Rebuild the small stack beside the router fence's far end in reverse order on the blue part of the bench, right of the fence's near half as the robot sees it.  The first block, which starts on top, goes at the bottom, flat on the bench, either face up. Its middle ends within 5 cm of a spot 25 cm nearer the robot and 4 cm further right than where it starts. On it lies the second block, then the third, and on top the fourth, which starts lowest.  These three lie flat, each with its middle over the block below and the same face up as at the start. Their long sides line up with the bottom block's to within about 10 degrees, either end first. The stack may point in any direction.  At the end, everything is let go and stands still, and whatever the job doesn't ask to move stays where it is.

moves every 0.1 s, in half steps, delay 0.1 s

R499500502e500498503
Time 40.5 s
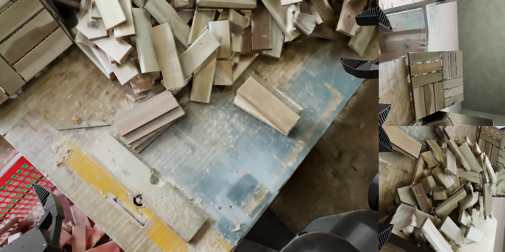C576 R574661332427560533542500591094e640663246 L417659256446525580583499556095e489691160

R496498505501498498500e505492511
R493496510501494496500e511484523
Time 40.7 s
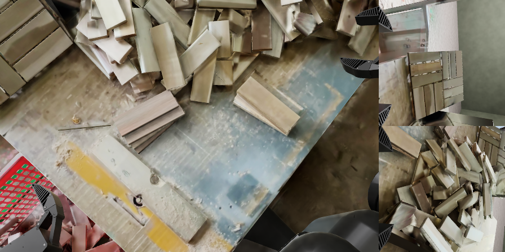C576 R573660332427560533541499591094e640662247 L417659256446525580583499556095e489691160

R488494513499492494500e517476534
R483492517499490492500e519468546
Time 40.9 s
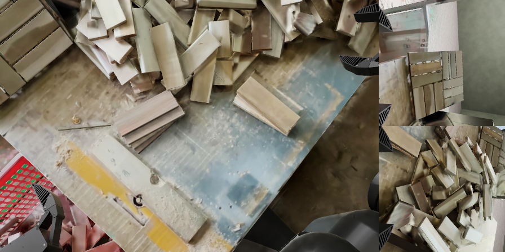C576 R572660334427561531538498592094e642660251 L417659256446525580583499556095e489691160

R479490522500488490500e520460554
R474490523499486487500e520452561
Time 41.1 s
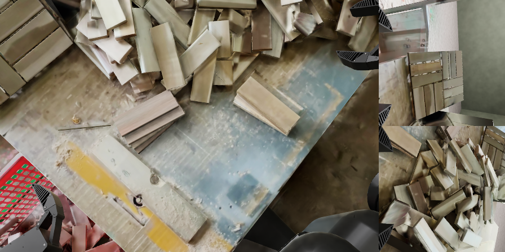C576 R571659335428563529536497593094e643657255 L417659256446525580583499556095e489691160

R467490525499486487500e519444570
R460488525499484484500e512436575
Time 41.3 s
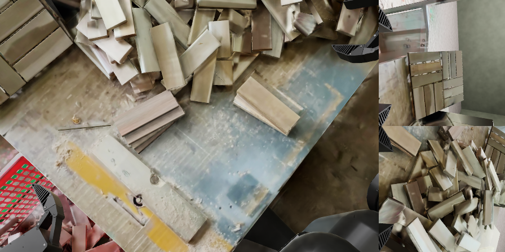C576 R567657338430566526530496595094e645652261 L417659256446525580583499556095e489691160

R455488524498482482500e506428583
R446490523498482482500e496422588
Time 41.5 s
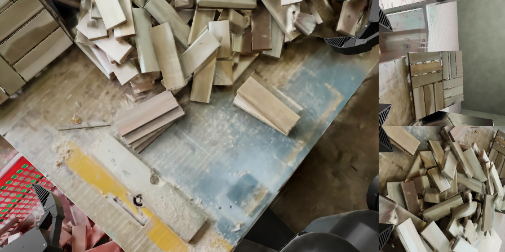C576 R562655341433572520522494597094e646642272 L417659256446525580583499556095e489691160

R439494520498482482500e486418588
R432496515498480479500e472414591
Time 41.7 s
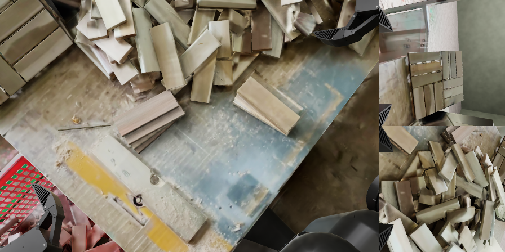C576 R555654343437576516515493599094e645634282 L417659256446525580583499556095e489691160

R426498511498480476500e458412593
R419502506498480476500e443410589
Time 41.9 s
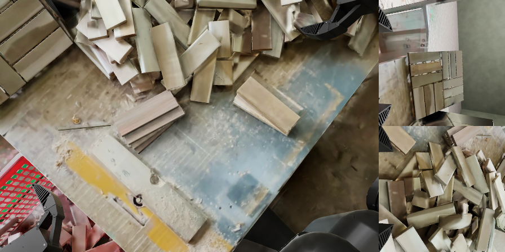C576 R549653344441580512509492599094e642627289 L417659256446525580583499556095e489691160

R416508501498478476500e431412581
R411512493498478476500e418416576
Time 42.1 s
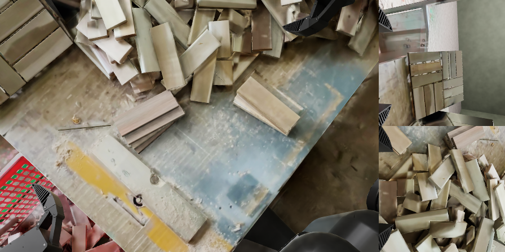C576 R540654345447585507501492600094e635618298 L417659256446525580583499556095e489691160

R408516483500480476500e405422570
R407520475500480476500e395426560
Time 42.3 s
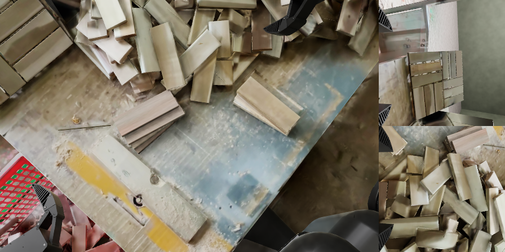C576 R528655343456590502490493599094e624607307 L417659256446525580583499556095e489691160

R409524469500480476500e388432550
R409528462502482477500e380440539
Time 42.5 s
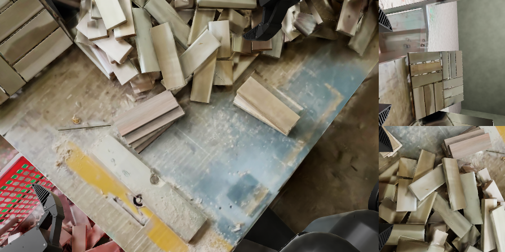C576 R521657340462593500484494598094e615601312 L417659256446525580583499556095e489691160

R414536452502482477500e376450529
R419538449502482477500e376458519
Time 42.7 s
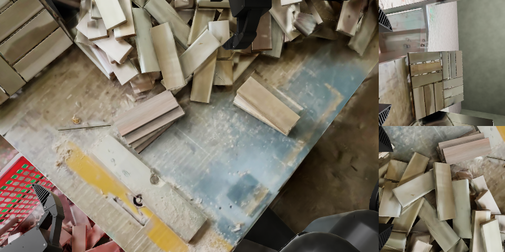C576 R509660334472596498475495597094e599594316 L417659256446525580583499556095e489691160

R424542445502482477500e375468509
R430542440502484480500e380476499
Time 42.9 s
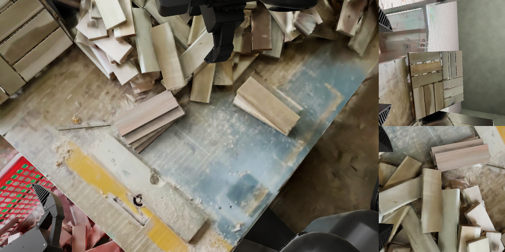C576 R502663330478597497469496595094e590591317 L417659256446525580583499556095e489691160

R437544437504486481500e388482491
R446542439504486484500e396488484
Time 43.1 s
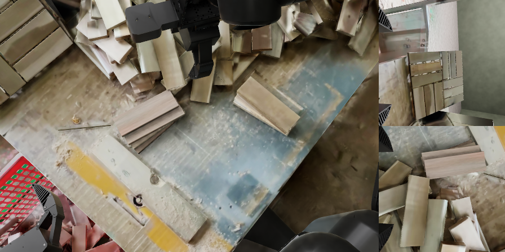C576 R493669322487599498462497593094e575588316 L417659256446525580583499556095e489691160

R453540439503486485500e406494479
R459536444502488487500e416498479
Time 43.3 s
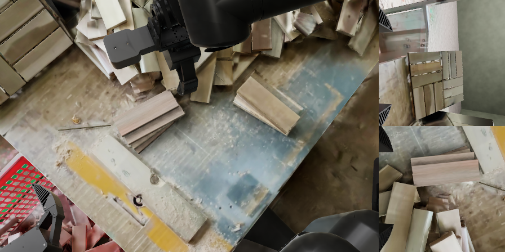C576 R489672316491600498458498591094e567587315 L417659256446525580583499556095e489691160

R466534448502490487500e428500477
R474530457503492490500e439502478
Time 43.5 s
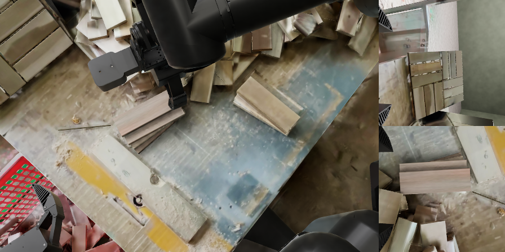C576 R484676309497600499453499589094e557587312 L417659256446525580583499556095e489691160

R481524464502492494500e456502483
R487516473501494496500e469502488
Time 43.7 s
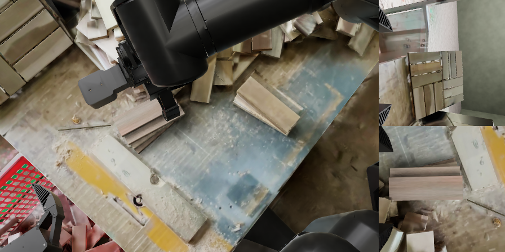C576 R482678306499600500451500587094e553587311 L417659256446525580583499556095e489691160

R493510485e480502490
R498506496e491502496
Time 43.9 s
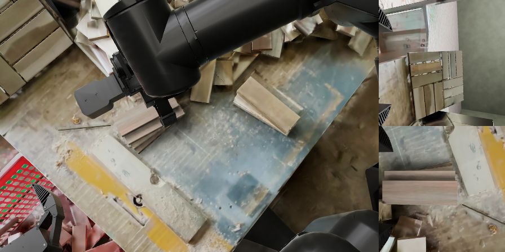C576 R481679303500600500449500586094e550587309 L417659256446525580583499556095e489691160

hold
hold
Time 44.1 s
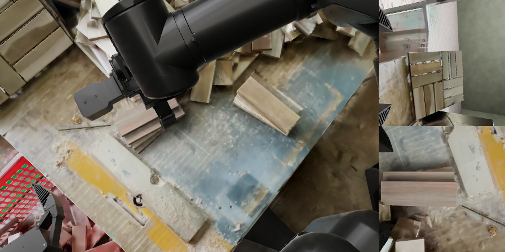C576 R481680303500600500450500586094e550587309 L417659256446525580583499556095e489691160

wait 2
R493510500501500498466
R484518498501502498466
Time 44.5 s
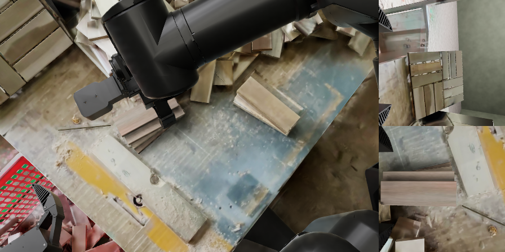C576 R480680303500600500450500586090e548588309 L417659256446525580583499556095e489691160

R484520498500502500470
R487522498500500500485
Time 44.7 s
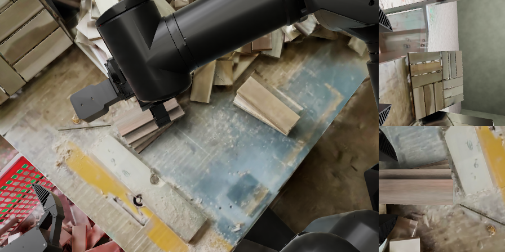C576 R479682303501600500450500587069e547589308 L417659256446525580583499556095e489691160

R487524498e483500490
R487526501e483502490
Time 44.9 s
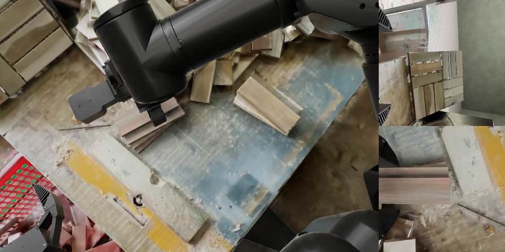C576 R477685302500600500450500586060e545590308 L417659256446525580583499556095e489691160

R489524505
R492518501
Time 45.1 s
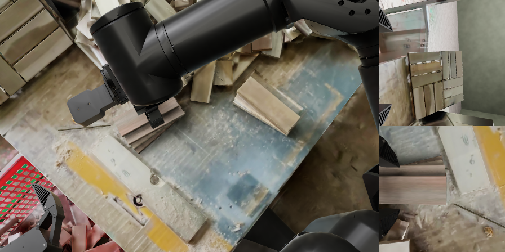C576 R476687303501600500450500587060e544590307 L417659256446525580583499556095e489691160

R497520500
R499522502
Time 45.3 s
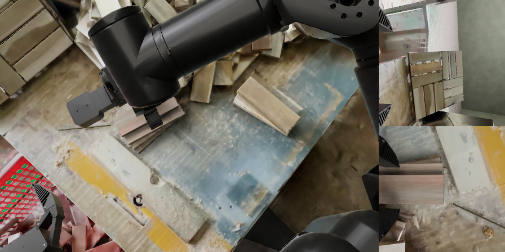C576 R475689303500600500450500587060e542592307 L417659256446525580583499556095e489691160

R502516501
R500512500
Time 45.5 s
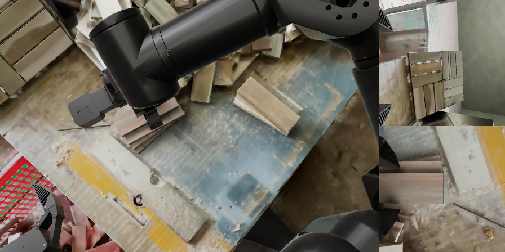C576 R476691303501600500450500587060e542593307 L417659256446525580583499556095e489691160

R500512500
R500510500500502500460
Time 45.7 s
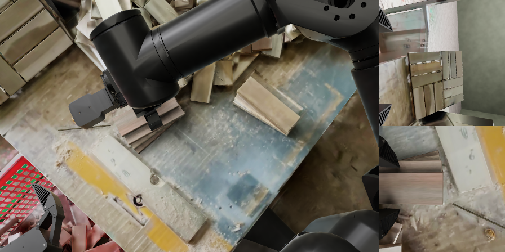C576 R475692303501600500450500587060e542593307 L417659256446525580583499556095e489691160

R500504500500502500460
R500500500500500500460
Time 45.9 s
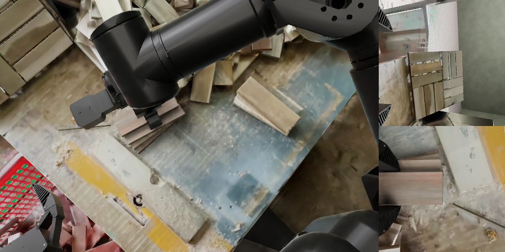C576 R476693303501600500451500587049e542594307 L417659256446525580583499556095e489691160

R500498500500500500460
R500498500500500500460
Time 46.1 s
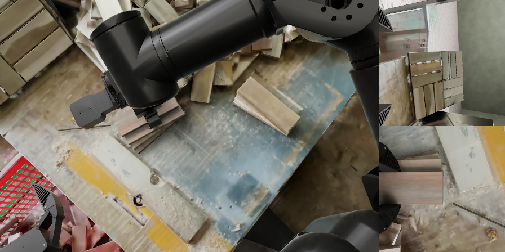C576 R476693303501600501451500587047e542594307 L417659256446525580583499556095e489691160

R500498500500500500460
R502496494
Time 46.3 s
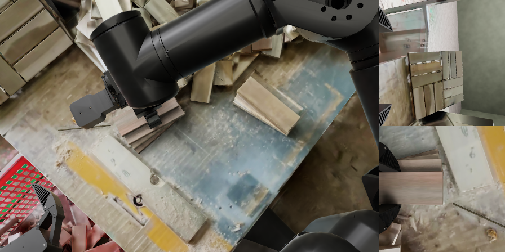C576 R476693303501600501451500587047e542594307 L417659256446525580583499556095e489691160

R503494490
R504484488
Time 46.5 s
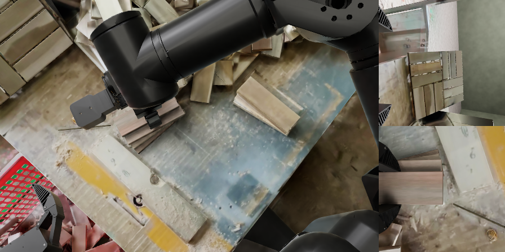C576 R476693302501600501451500587047e542594307 L417659256446525580583499556095e489691160

R506474492
R506468495
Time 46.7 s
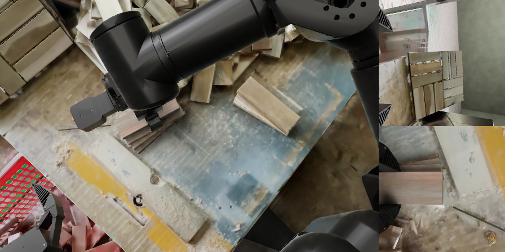C576 R477690301501600500451500587047e543593307 L417659256446525580583499556095e489691160

R504476495
R510480490
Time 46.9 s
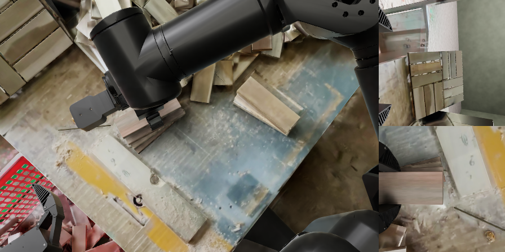C576 R477688301501600501451500587047e543591307 L417659256446525580583499556095e489691160

R518482486e514474498
R513484489e511474495
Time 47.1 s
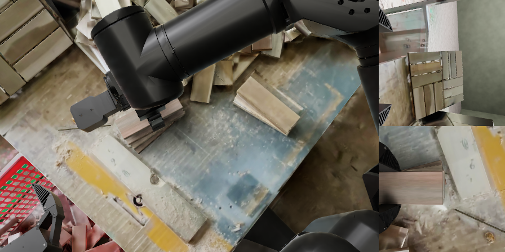C576 R479686299501600500451501587047e544589307 L417659256446525580583499556095e489691160

R506492499
hold
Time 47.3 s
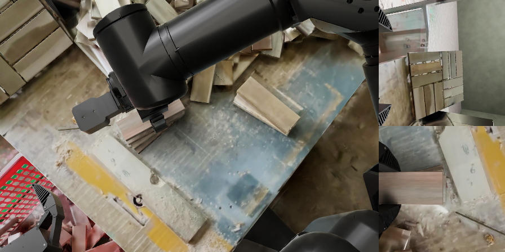C576 R479685299501600500451500587047e545588307 L417659256446525580583499556095e489691160

hold
hold
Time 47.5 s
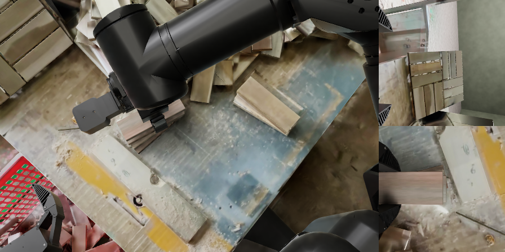C576 R479685299501600500451500587047e545588307 L417659256446525580583499556095e489691160

R505500494500498500490e504496501
R517504480499494502490e512486501
R536510464500488503490e522474501
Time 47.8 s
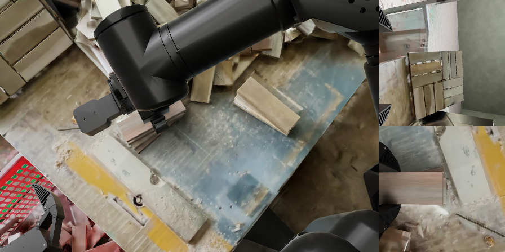C576 R480686298500600500450500586047e546587307 L417659256446525580583499556095e489691160

R559514449502486501490e528464498
R581518435500488500490e535456496
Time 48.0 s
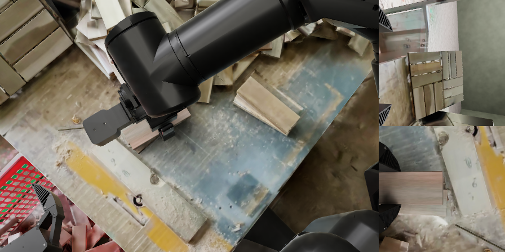C576 R486687291499600500445499584047e549583307 L417659256446525580583499556095e489691160

R599520431499494502490e544454494
R615518433e547454492
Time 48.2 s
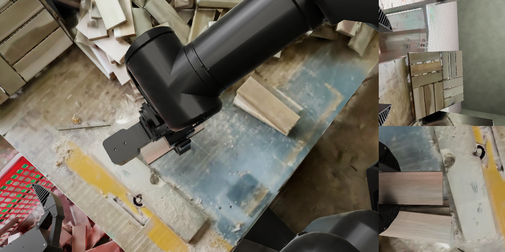C576 R493689286498600500443499582047e552580306 L417659256446525580583499556095e489691160

R624514437500504497490e546456491
R623508443501508496490e544460490
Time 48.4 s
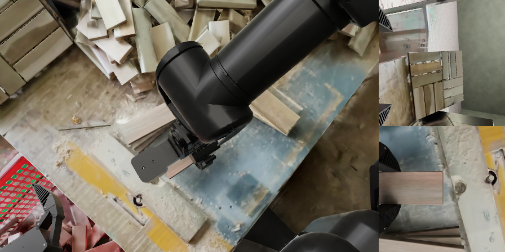C576 R505691278497600499444499583047e557575305 L417659256446525580583499556095e489691160

R609504455501510496490e539468491
R585502468501510496490e530476492
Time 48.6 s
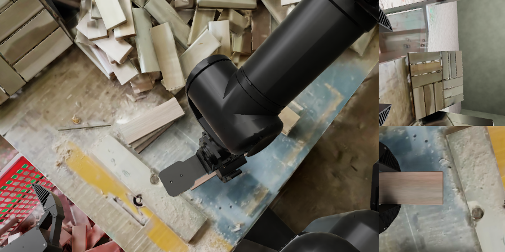C576 R519692272499600499448500585047e562571304 L417659256446525580583499556095e489691160

R554500483502506497490e518486496
R522500494e507494497
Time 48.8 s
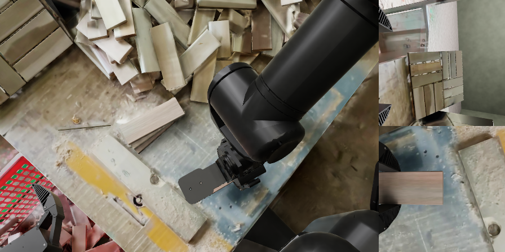C576 R524692270500600500450500587047e563569304 L417659256446525580583499556095e489691160

R504500498
hold
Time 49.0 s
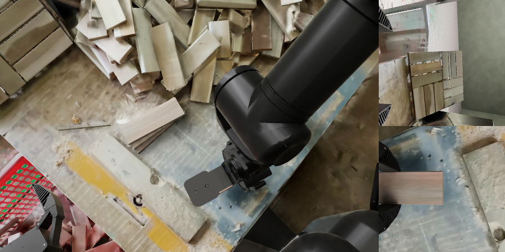C576 R526692269500600500450500587047e564569304 L417659256446525580583499556095e489691160

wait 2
R500512500
R500524500
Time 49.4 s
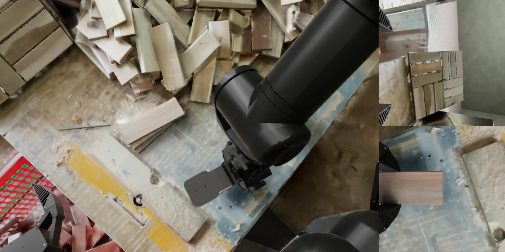C576 R526692269500600501450499587047e563569304 L417659256446525580583499556095e489691160

R503530500
R502530501
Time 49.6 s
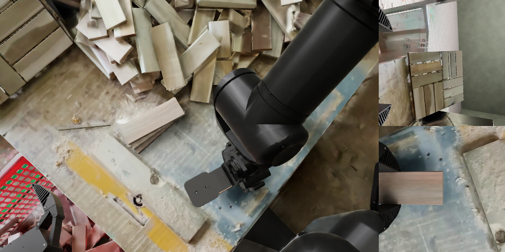C576 R526695269500600501450500587047e562571305 L417659256446525580583499556095e489691160

R500526500
R500524500
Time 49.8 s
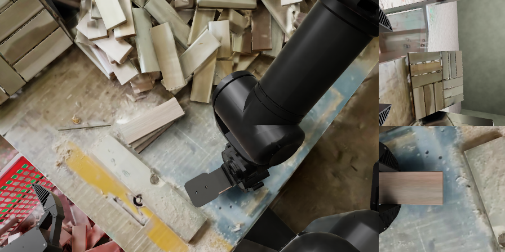C576 R526697269500600501450500587047e561573305 L417659256446525580583499556095e489691160

R500524500
R500516500
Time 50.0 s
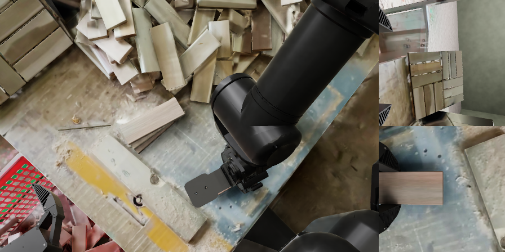C576 R526700269500600501450500587047e559574306 L417659256446525580583499556095e489691160

R500510500
R497510500
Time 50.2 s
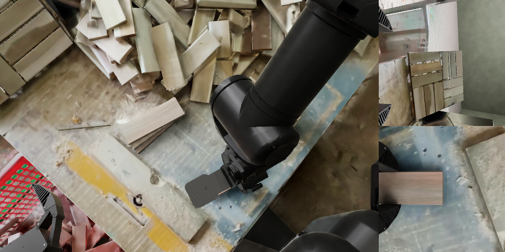C576 R526701269501600500450500587047e558575306 L417659256446525580583499556095e489691160

R499508502500500500514
R499502502500500500514
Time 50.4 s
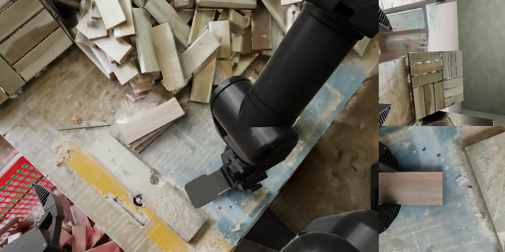C576 R526702269501600501450500587047e558576307 L417659256446525580583499556095e489691160

R499500502500500500512
R499500502500500500505
